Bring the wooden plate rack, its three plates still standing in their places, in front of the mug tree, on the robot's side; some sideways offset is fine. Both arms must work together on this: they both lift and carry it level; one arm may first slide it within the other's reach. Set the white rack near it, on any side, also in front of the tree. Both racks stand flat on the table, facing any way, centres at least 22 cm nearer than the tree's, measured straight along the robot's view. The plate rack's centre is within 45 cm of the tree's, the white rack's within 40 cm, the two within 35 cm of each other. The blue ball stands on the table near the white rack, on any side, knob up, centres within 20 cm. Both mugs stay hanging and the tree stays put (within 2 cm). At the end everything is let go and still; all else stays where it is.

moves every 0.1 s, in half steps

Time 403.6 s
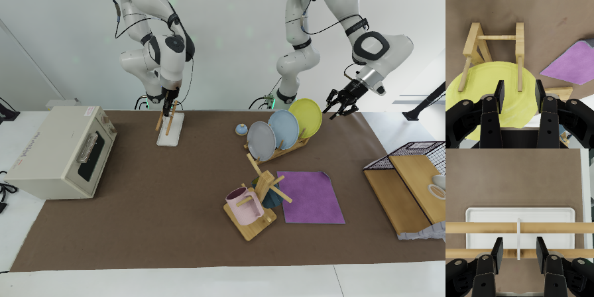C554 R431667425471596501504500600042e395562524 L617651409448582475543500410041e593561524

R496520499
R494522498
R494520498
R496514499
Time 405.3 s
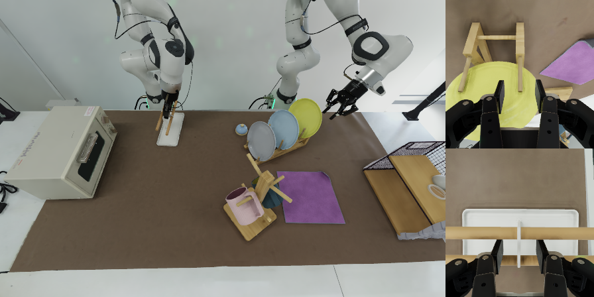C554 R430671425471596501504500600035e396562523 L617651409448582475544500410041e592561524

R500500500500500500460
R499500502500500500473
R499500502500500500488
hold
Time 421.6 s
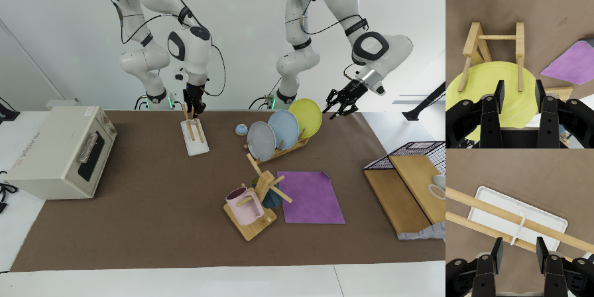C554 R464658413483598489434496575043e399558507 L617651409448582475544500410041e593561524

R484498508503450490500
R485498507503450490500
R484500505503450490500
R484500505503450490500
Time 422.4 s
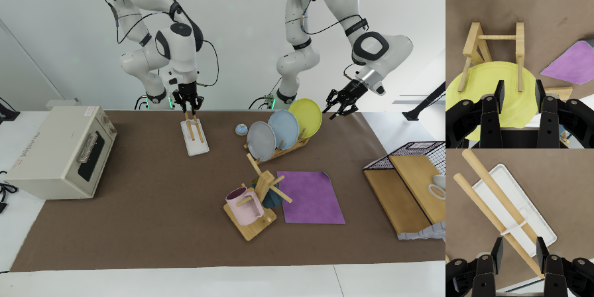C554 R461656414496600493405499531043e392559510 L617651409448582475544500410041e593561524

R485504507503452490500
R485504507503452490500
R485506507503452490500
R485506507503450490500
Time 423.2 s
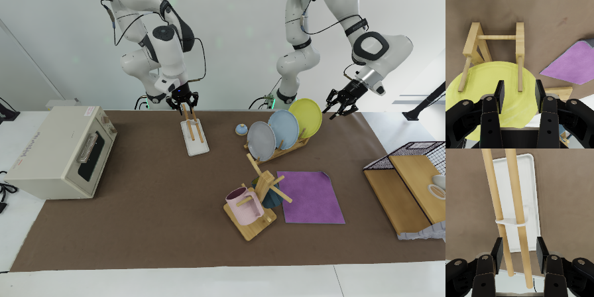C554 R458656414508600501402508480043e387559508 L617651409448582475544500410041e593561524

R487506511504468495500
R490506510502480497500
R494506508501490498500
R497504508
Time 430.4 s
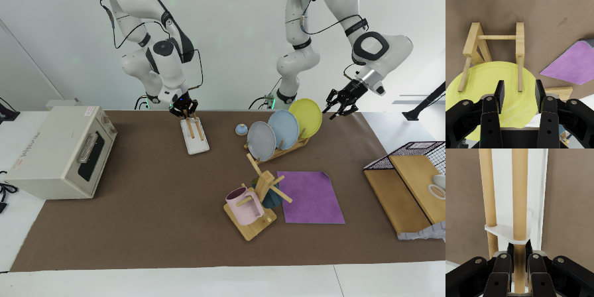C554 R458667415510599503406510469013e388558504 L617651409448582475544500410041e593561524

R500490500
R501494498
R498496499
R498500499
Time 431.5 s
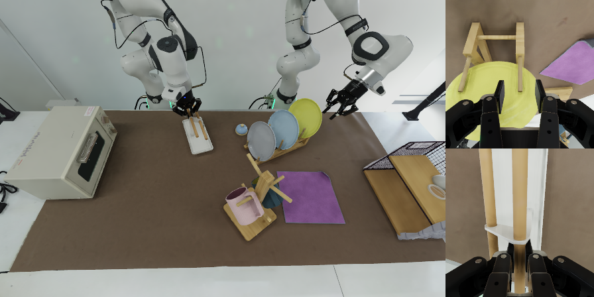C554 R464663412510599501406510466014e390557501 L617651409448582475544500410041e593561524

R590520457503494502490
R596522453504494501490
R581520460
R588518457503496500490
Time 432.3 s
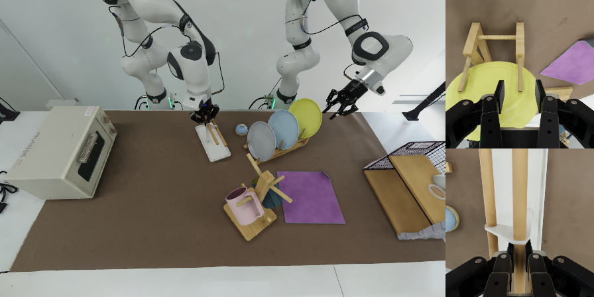C554 R483664402510600502409510460014e403558486 L617651409448582475544500410041e593561524

R564518472
R548518481
R542522483
R537526487503498502490
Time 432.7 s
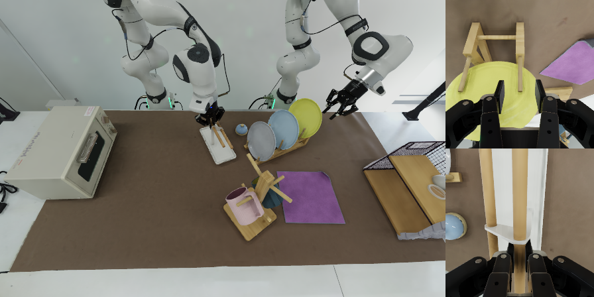C554 R489664399510599502409510459014e407558482 L617651409448582475544500410041e593561524

R534528487
R530528489
R526530492
R522534494
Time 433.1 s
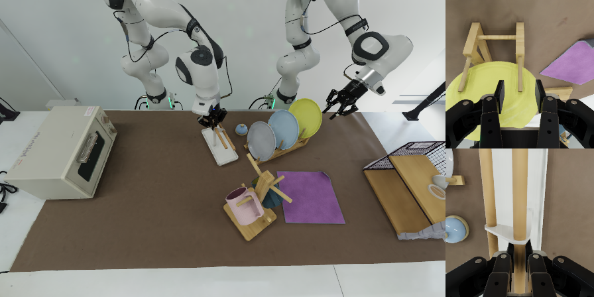C554 R491665398510599503410510458014e409559480 L617651409448582475544500410041e593561524

R519534494
R519534494
R517534493
R517530493
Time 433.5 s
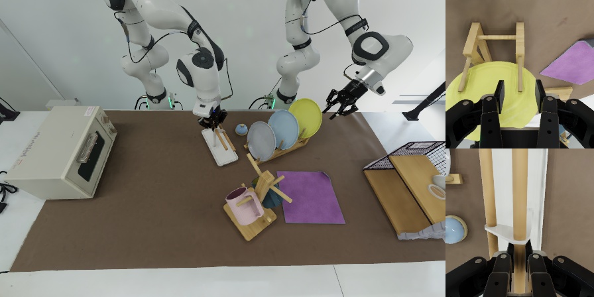C554 R491667399509600504410510458014e410559479 L617651409448582475544500410041e593561524

R519526491
R519524491
R519522491
R519522491
R517522493
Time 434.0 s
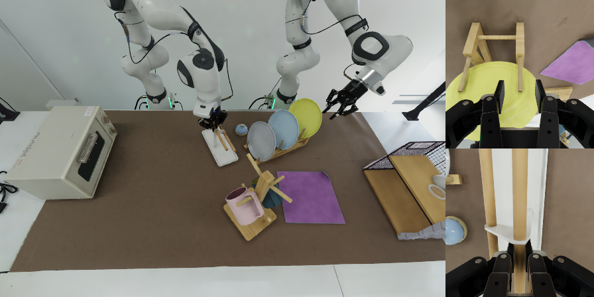C554 R491668398509600504410510458014e410560478 L617651409448582475544500410041e593561524

R515522493
R511516495
R506508495
hold
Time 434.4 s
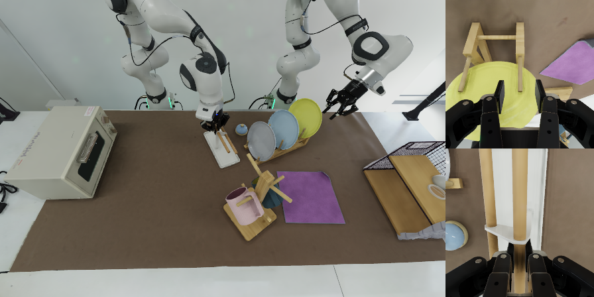C554 R494670397509600504409510459014e412560476 L617651409448582475544500410041e593561524

hold
R496498502
R493498503
R493498503
R493498503
R493498503
R493498503
R493498503
R493498503
R493498503500500500529
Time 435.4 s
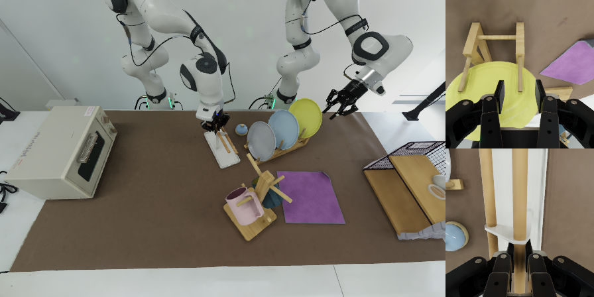C554 R494670397509599504409510459014e412560476 L617651409448582475544500410041e593561524

R493498503500500500529
R495498504500500500529
R495500504500500500519
R495500504500500500508
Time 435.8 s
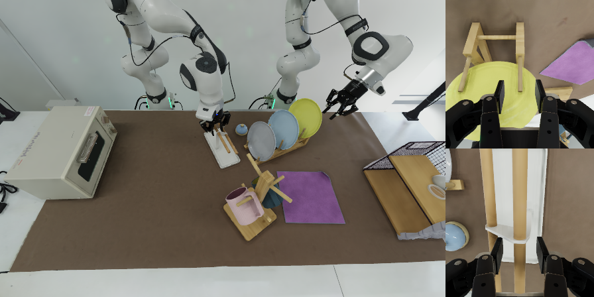C554 R494670397510599503409510459042e412560476 L617651409448582475544500410041e593561524

R495502504
R495502504
R496502502
hold
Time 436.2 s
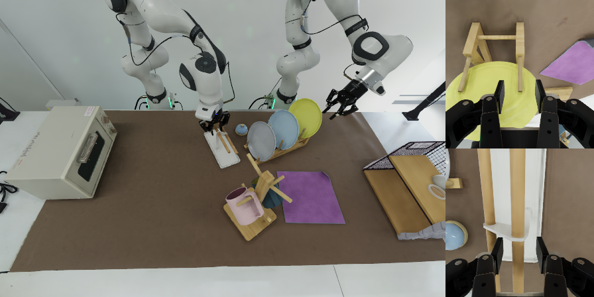C554 R493670398509600504409510459042e412560477 L617651409448582475544500410041e593561524

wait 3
R498476499
R496450499
R492412501
R491382499
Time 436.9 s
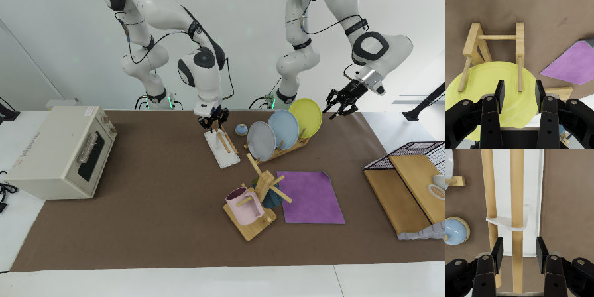C554 R492664398509599504409510459042e410559479 L617651409448582475544500410041e593561524

R494360495
R496352492
R499376492
R501400488
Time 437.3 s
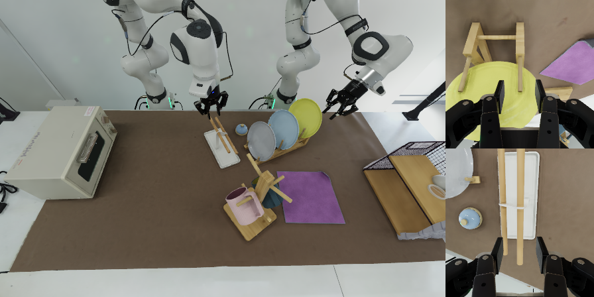C554 R490644399510599503410511458042e405558485 L617651409448582475544500410041e593561524

R504444488
R508476486
R508496486
R508502486
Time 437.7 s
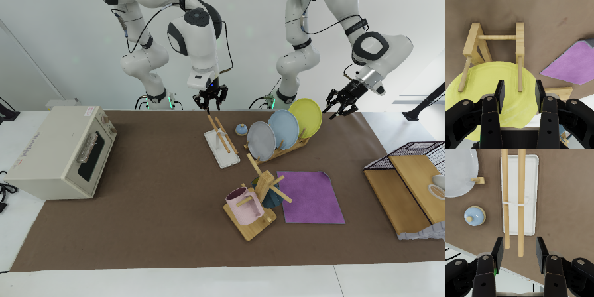C554 R490638399511599503410511458042e404558486 L617651409448582475544500410041e593561524

R508504486
R508502486
R509502487
R508502489
R507502490
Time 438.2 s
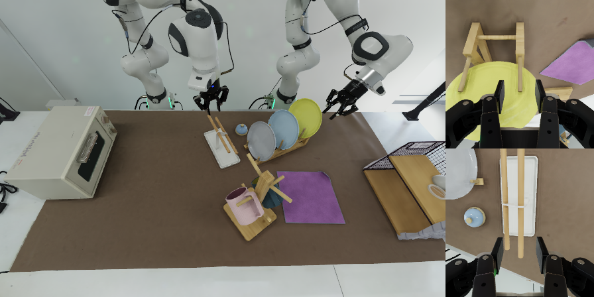C554 R491639398510599504409510459042e405558484 L617651409448582475544500410041e593561524

R504502495
hold
hold
R499496504
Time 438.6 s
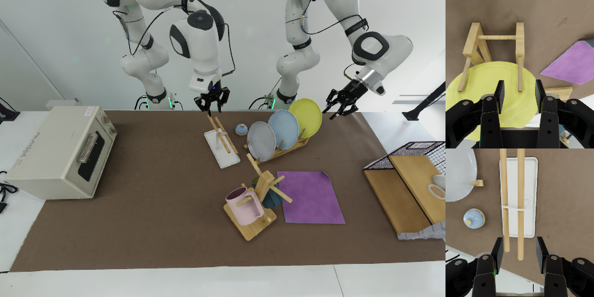C554 R491639397509599504409510459042e406558483 L617651409448582475544500410041e593561524

R499498504
R498498503
R496498505
R496498502
R495498504
R496498505
R496498505
R496498505
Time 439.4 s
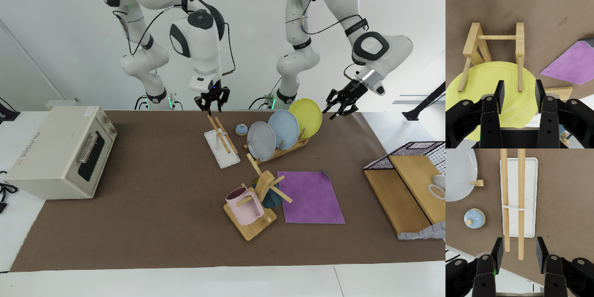C554 R491639397509599504409510459042e406558483 L617651409448582475544500410041e593561524

R498500503
R498502503
R498504503
R498504503
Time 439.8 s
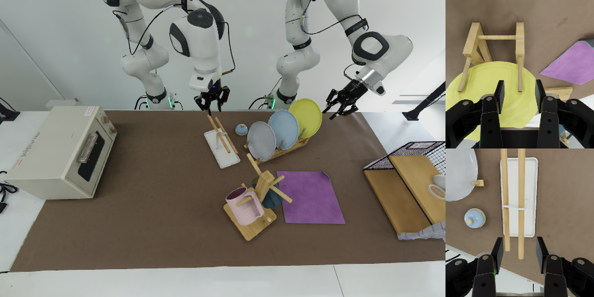C554 R491638397509599504409510459042e406558484 L617651409448582475544500410041e593561524

R499504502
hold
hold
hold
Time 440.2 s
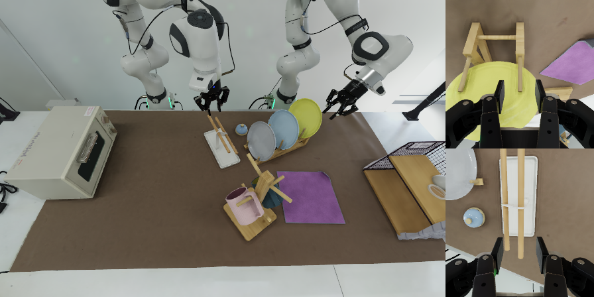C554 R491639398509600504409510459042e406558484 L617651409448582475544500410041e593561524

done
